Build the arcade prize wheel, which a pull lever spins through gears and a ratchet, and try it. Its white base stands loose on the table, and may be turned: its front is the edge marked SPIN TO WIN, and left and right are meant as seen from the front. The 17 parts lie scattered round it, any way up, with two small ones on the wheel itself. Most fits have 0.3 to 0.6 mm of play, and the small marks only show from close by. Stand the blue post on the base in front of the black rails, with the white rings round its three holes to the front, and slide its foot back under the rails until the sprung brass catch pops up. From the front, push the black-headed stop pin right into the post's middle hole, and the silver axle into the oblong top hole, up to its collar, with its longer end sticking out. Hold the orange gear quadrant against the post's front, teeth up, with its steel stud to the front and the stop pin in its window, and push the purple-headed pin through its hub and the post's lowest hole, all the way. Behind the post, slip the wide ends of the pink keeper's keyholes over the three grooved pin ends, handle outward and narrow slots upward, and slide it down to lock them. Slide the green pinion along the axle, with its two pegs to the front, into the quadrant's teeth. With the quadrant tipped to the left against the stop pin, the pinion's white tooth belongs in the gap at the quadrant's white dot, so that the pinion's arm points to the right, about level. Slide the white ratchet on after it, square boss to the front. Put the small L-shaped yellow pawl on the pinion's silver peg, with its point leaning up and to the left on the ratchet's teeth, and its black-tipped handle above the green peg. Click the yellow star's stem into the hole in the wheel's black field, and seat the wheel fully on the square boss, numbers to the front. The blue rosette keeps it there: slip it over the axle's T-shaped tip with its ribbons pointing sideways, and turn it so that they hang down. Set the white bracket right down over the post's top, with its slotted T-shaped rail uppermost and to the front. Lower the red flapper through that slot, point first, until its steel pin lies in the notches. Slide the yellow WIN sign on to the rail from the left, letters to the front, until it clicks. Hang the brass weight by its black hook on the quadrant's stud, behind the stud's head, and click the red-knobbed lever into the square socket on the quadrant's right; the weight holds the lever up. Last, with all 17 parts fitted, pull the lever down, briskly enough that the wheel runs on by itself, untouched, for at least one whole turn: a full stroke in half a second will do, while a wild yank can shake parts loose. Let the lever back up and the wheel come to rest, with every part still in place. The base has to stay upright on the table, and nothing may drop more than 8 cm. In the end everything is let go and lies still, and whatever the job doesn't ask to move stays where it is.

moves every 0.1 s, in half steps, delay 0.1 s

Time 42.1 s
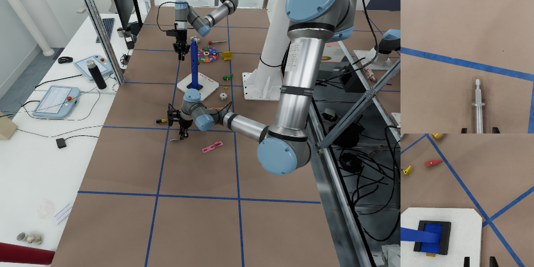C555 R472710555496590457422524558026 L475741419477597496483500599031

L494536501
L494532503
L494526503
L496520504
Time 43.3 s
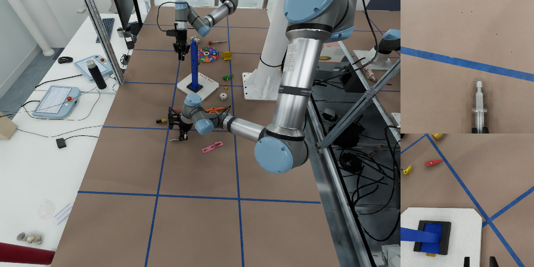C555 R472710555496590457422524558026 L474747419475597496483500599009

L502500504500500500491
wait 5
R490512519500500502500 L502480500
R480522536503498506500 L500460500
R468534558505498508500 L502436504
R458542577507498509500 L503416506
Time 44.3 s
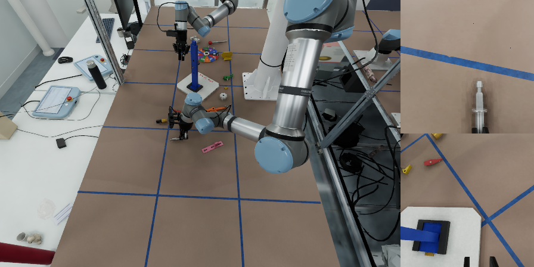C555 R472711556496590457422523557026 L475745420475597496483500599009

R457538573507498509500 L517408532502496496491
R463534564507498507500 L532404557503492494491
R473522547505500506500 L554402595505488487491
R481514530 L572400627505484485491
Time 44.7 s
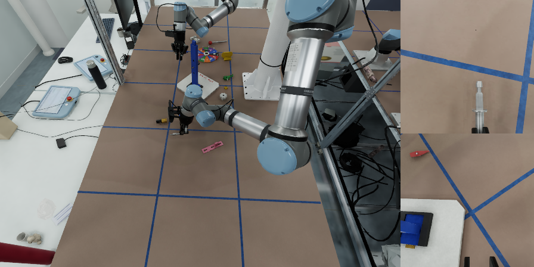C555 R468716564493591460420519557026 L476735423476597496482500598009

R488508519 L585398654506482481491
R493504513 L594398669506480479491
R495500509 L599396675504478479491
R495500507 L601396678504478477491
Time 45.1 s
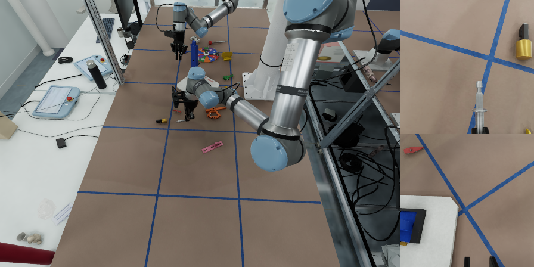C555 R466717567492592461420518557026 L485723440483598497474499597009

R496498504 L601396678504478477491
R496498502 L601396680502478478491
L603396680502478478491
L603396680502478478491
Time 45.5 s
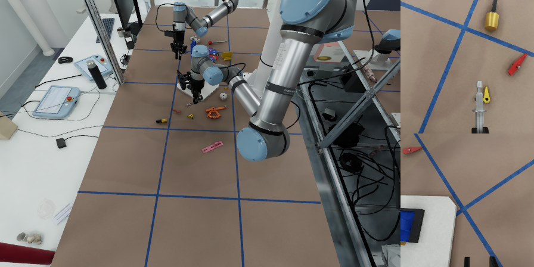C555 R466717567492592461420518558026 L497711462492600497465501594009

L603394680500478478491
L603394680500478478491
L603394680498478478491
L601394680498478478491
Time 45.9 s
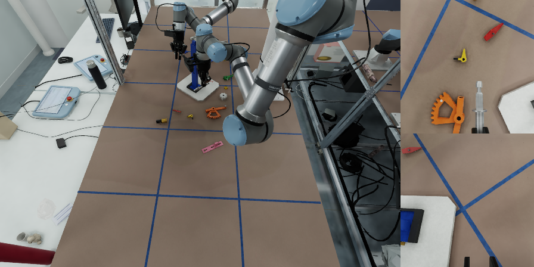C555 R465717568492592461420518558026 L509699484502600496457504590009

L600396683496476478491
L596400685494476481491
L588406690492474483491
L581412693491474487491
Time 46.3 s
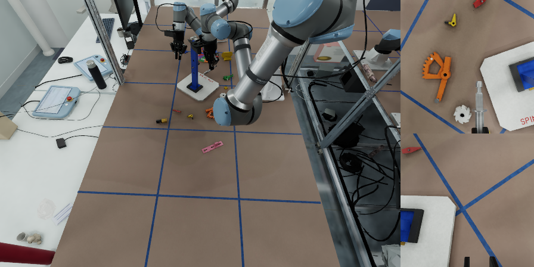C555 R465717568492592461420518558026 L521687506511599496449509586009

L560430687489472495491
L541448679488472501491
L504480652487472513491
L475506629486474522491
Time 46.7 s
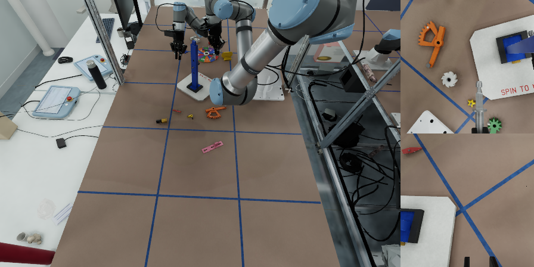C555 R465717567492592461420518558026 L529679528515599493440515579009

L442536601485476532491
L416558581486478540491
L410566560490480541491
L408566546492482539491
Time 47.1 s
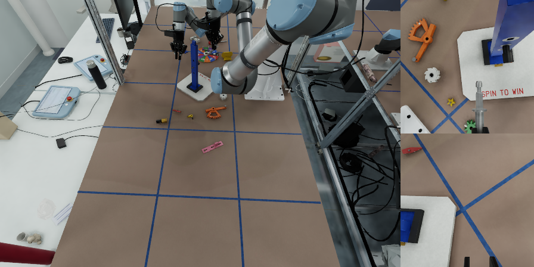C555 R465717567492592461420518558026 L523682542504599488431512571009

L418552521495488531491
L426538500496492523491
L440522484497494514491
L451514473499496508491
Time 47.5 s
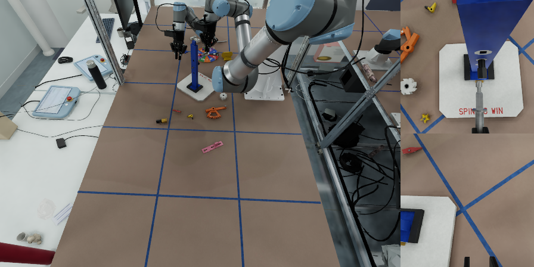C555 R466717567492592461420518558026 L513688545491599485426504567009

L463508474
L476504480
L487500487
L491500493
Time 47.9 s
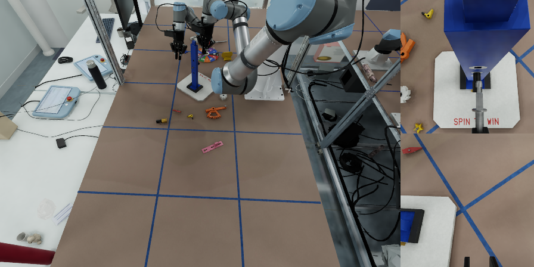C555 R466717567492592461420518558026 L509690543489598484425502566009

L496500496
hold
hold
hold
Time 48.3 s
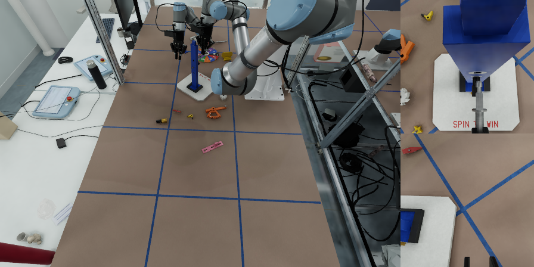C555 R466717567492592461420518558026 L508690542489598485425502566009

hold
R510492499492494503500
R520486496482490504500
R543468491463478508500
R561452488447468512500
R579438488435454513500
R591430488427446516500
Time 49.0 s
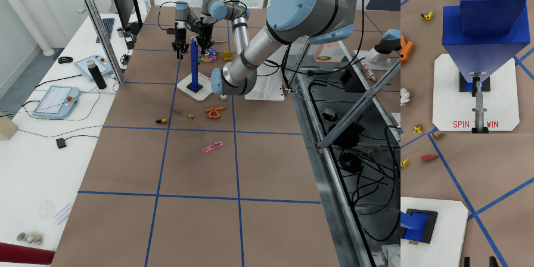C555 R470714565493585448415522548026 L508690542489598485425502566009

R593428490429440515500
R594430492435440517500
R582440497445444516500
R572446496455450515500
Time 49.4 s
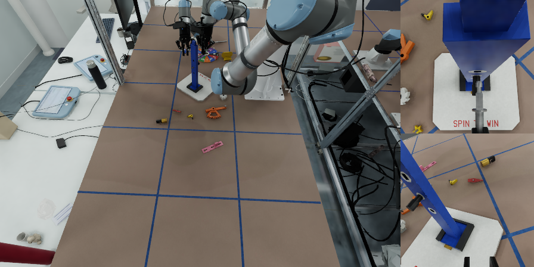C555 R481706563503566425406527520026 L508690542489598485425502566009

R554458498467462512500
R540468500475470509500
R524478499485480506500
R514486501490488505500
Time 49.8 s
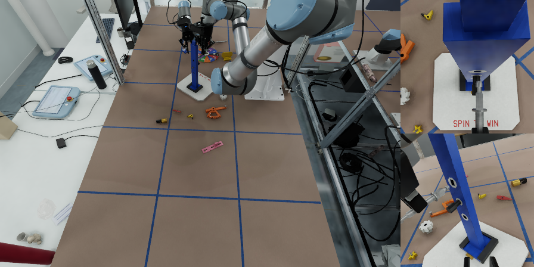C555 R488701563514554417403524499026 L508690542489598485425502566009

R506492501494494503500
R500494502
R498496502
R498496500
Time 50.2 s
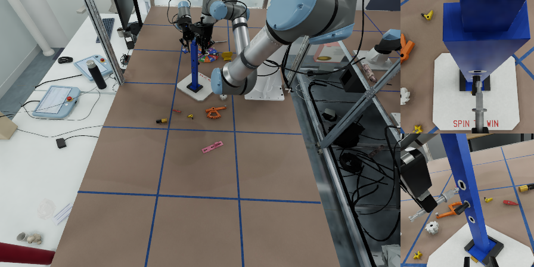C555 R490700563517552416403522494026 L508690542489598485425502566009

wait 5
L497498494
L495498492502498500491
L493498489
L491498487
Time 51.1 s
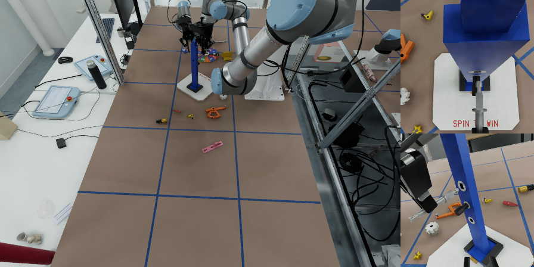C555 R489699563517552416403522494026 L508690542489598485425502566009

L489500487
L489500487
L488500485
L488500485
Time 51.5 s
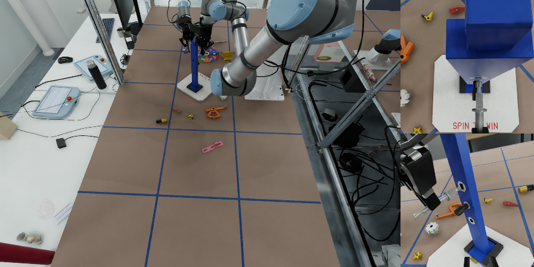C555 R489699563517552416403522494026 L507690540489598485424501565009

L488500485
L489500487
L489500487
L489502487
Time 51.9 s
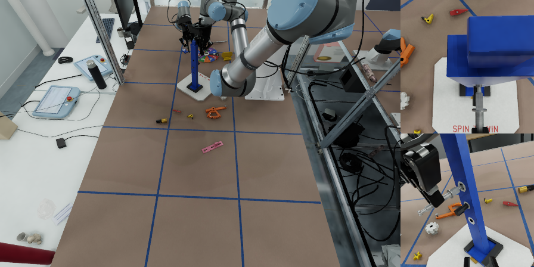C555 R489699563516552416403522494026 L505689539489598485424501565009

L489502487
L489502487
L491500487
L491500487
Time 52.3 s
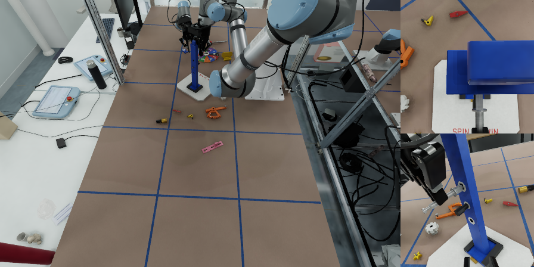C555 R489699563517552416403522494026 L504690538489598485424501565009

L493500489
L495500492
L495500494
L497502494
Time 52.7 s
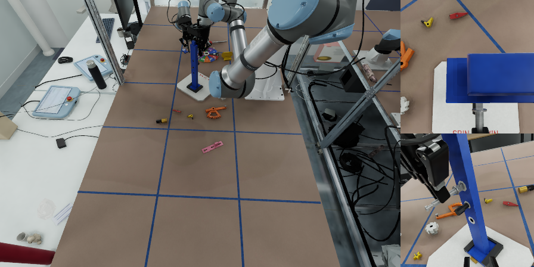C555 R489699563517552416403522494026 L503689537489598485424501565009

L498502496
hold
hold
hold
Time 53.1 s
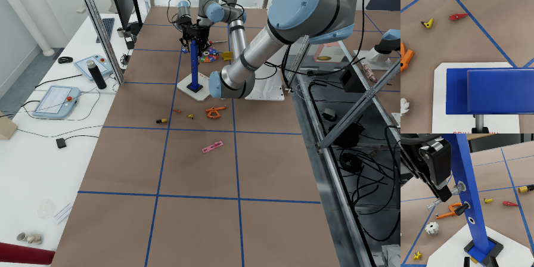C555 R489699563517552416403522494026 L503690536489598485424501565009

hold
L498500498
L496500496
L493500493
L491500491
L491500489
L491500489
L491500489
L491500489
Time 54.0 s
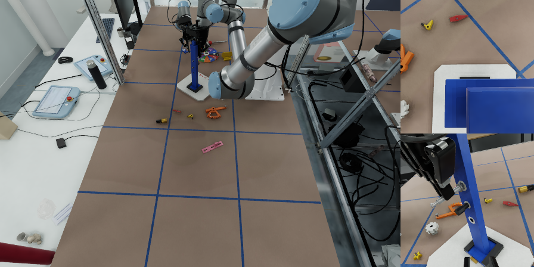C555 R489699563517552416403522494026 L502690535489598485424501565009

L493500493
L495500494
L498500496
hold
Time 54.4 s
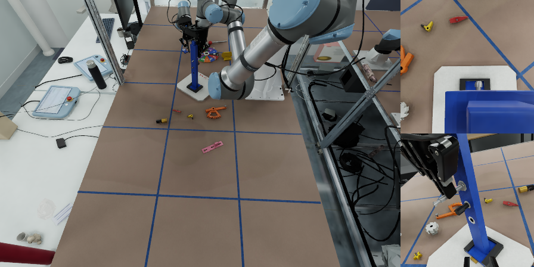C555 R489699563517552416403522494026 L501690534489598485424501565009

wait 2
L498500498498500500514
L498500498498500500513
L498500498498500500513
L498500498498500500514
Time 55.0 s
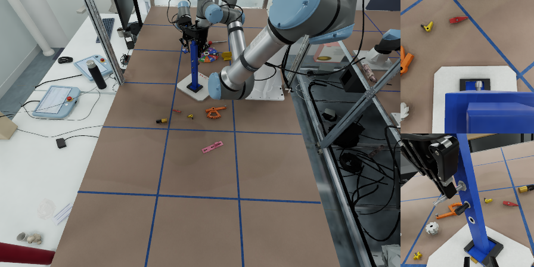C555 R489699563517552416403522494026 L501690533489598485424502565013

L503482506500500500505
L505464510
L507446513
L510432515
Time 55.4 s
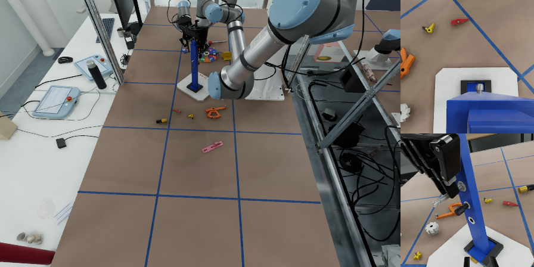C555 R489699563517552416403522494026 L501689533489598484424502565022

L509434513
L509442513
L507458509
L505472508
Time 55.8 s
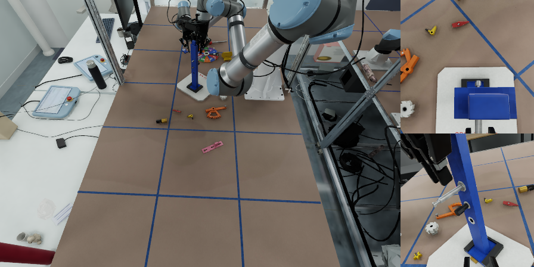C555 R489699563517552416403522494026 L502681535489598484424502565022

L503484506
L502490504
L502494504
hold
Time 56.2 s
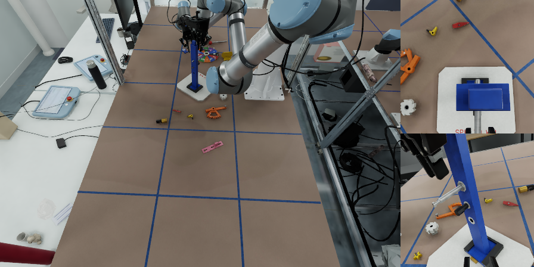C555 R489699563517552416403522494026 L502679535489598484424502565022

hold
hold
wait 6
L500504498
L515496488502500500514
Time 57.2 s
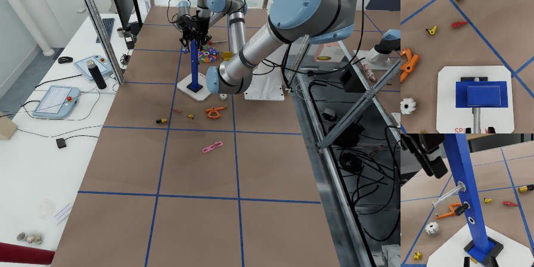C555 R489699563517552416403522494026 L502678536489598485424502565022

L530488479504502500514
L555474464506502501514
L573462452508502501514
L584474439510506499500
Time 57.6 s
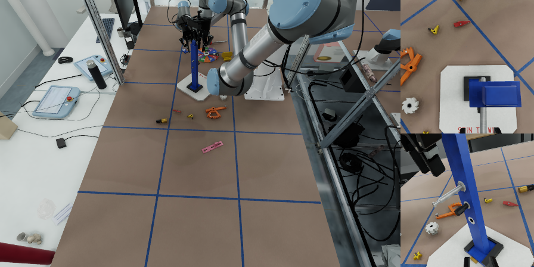C555 R489699563517552416403522494026 L505677533489598486424501566035

L589486428510510499500
L589526408510520497500
L587562394510528495500
L580598383507538493500
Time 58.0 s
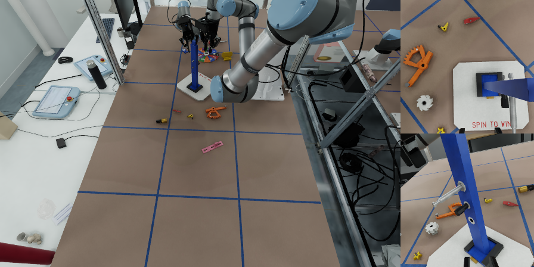C555 R489699563517552416403522494026 L516676525489599491427499568036

L574622378507542491500
L566640378505546491500
L558650379505548491500
L554656382505548491500
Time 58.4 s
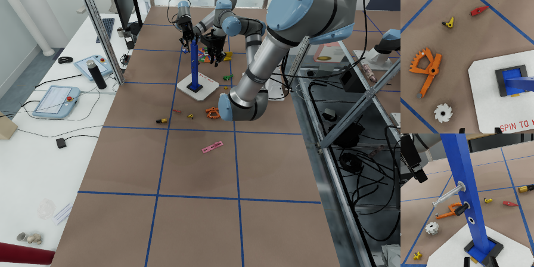C555 R489699563517552416403522494026 L524690511491599495439499579036

L550660382505548491500
L546660385505548491500
L544660387505548493500
L541650393505544493500
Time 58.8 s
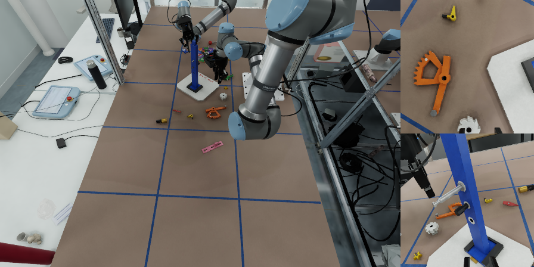C555 R489699563517552416403522494026 L530710497494600498456499590036

L538640401505540493500
L533620416504534496500
L529602429504530496500
L520578446504522498500
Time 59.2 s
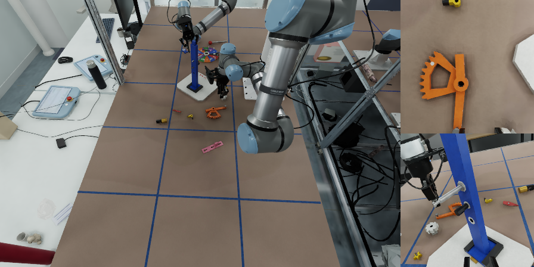C555 R489699563517552416403522494026 L535727485497600501472498596036

L516560458502518498500
L509538473502512498500
L506522485500508498500
L503512494
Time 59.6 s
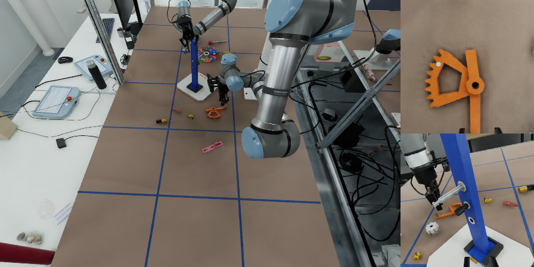C555 R489699563517552416403522494026 L537735479498600502479497598036

L502506498
hold
hold
hold
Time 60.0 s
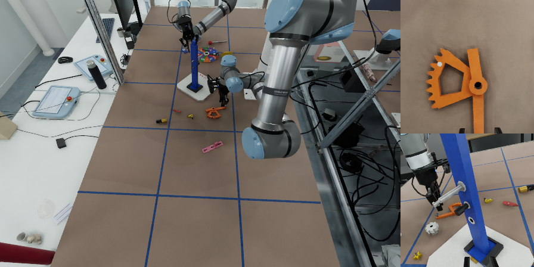C555 R489699563517552416403522494026 L537736478498600502481498598036

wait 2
L498512502
L494526503
L492536503502500502500
L492542503
L494544501
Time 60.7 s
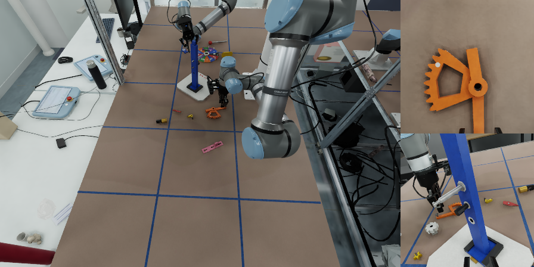C555 R489699563517552416403522494026 L537738478498600502481497598036

L496544500
L498538500
L498534500
L498528500
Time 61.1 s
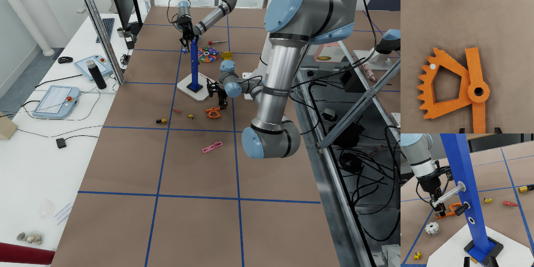C555 R489699563517552416403522494026 L536744479498600503481497598036

L498524500
L498516500
L498510500
L498506500500498500464
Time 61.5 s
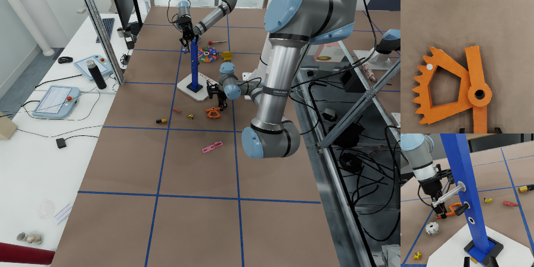C555 R489699563517552416403522494026 L536747479498600503481497598036

L500502500500498500464
L500502500500498500464
hold
L500500500500500500479
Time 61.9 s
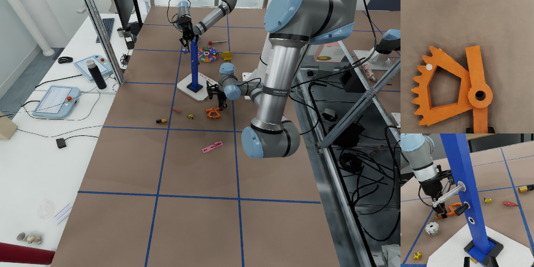C555 R489699563517552416403522494026 L536747479498600503481497598018

L500498500498500500485
L500498500498500500485
R504492502508504497506 L500480500500500500485
R509484505515510492506 L500460500
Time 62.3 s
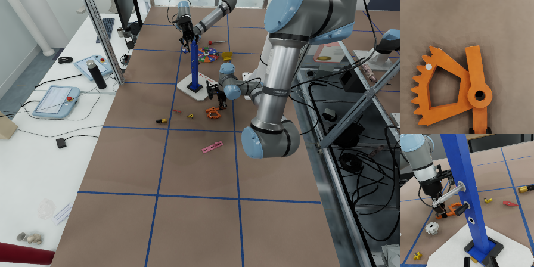C555 R489699563517552416403522494026 L536747479498600503480497598015

R517466510531520485506 L501436506502504502490
R526452515544528477506 L501420508504506502490
R534434521557536470500 L503416528511520505490
R543422524567542465500 L507416550517534508490
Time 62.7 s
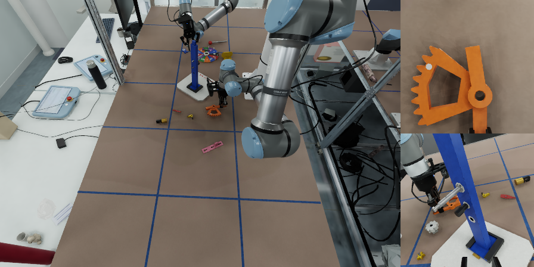C555 R491696563514560421404528504032 L536741479497600503482496598015

R549416527572544460500 L513420583528554517490
R553410531576544456500 L518424611535570523490
R559410530579544449500 L524426632539580530490
R566408531583546443500 L527428646544586536490
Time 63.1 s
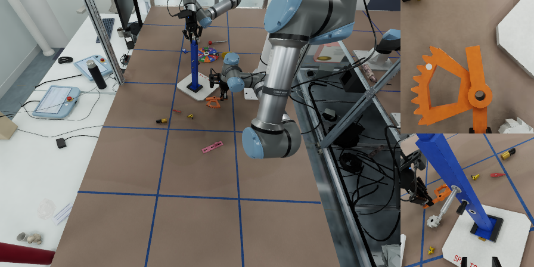C555 R495688564512576436411536526032 L538732488494599514501486599015

R573410526586544435500 L528426654545586542490
R583410521587544429500 L529426658547584545490
R594418512586544419500 L525424658545580550490
R605426503585542411500 L523426658546576552490
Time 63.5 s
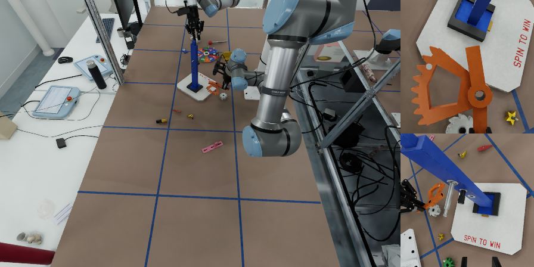C555 R500680566519587455423542548032 L541723506487593535539472588015

R610440494577540407500 L517424659546568555490
R613452484571540406500 L513422660546562557490
R610462478561536411500 L501422659546552559490
R602472473550532420500 L488420658549544561490
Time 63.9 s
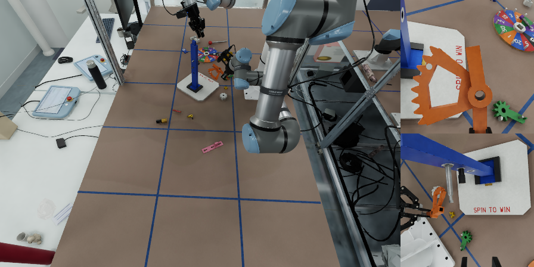C555 R507676566538589474442545568032 L543714525481580557569469566015

R582478473538526438500 L471424646546532555490
R560484478525520455500 L458428633546522552490
R537490484515512472500 L452436614541512542490
R521494490508508483500 L452446596536506534490
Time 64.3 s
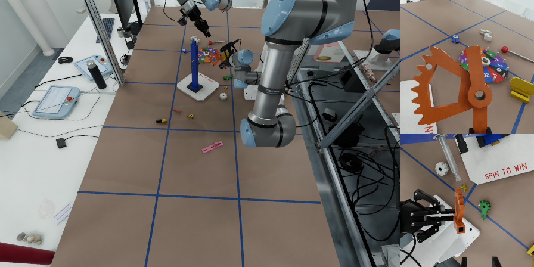C555 R518673564560578483464545581032 L540706543475562574584476549015

R511498493505504491500 L459458573527502527490
R506500495 L465466554520500520490
R504500498 L475478533513500513490
L484486520509500509490
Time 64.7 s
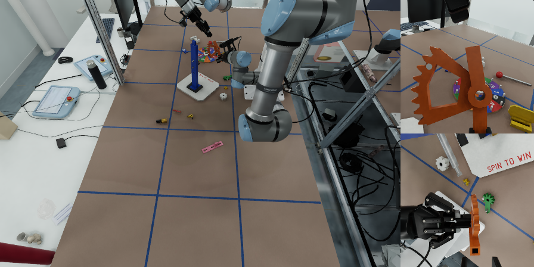C555 R519673563563576484468545583032 L536700553469549581587481545015

L489492509505500506490
L492494505
L494496503
L496496500
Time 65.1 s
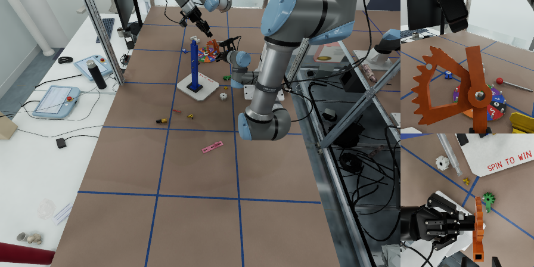C555 R520673563563576484468545584032 L534699555468546583588482544015

L496498500
hold
hold
hold
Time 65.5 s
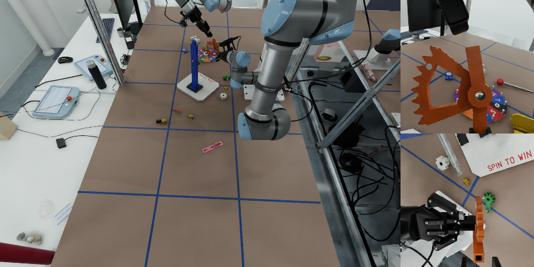C555 R520673563563576484468545584032 L534699555468546583588483544015

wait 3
R508508499
R516518498
R522524498
R526530497
R526530495
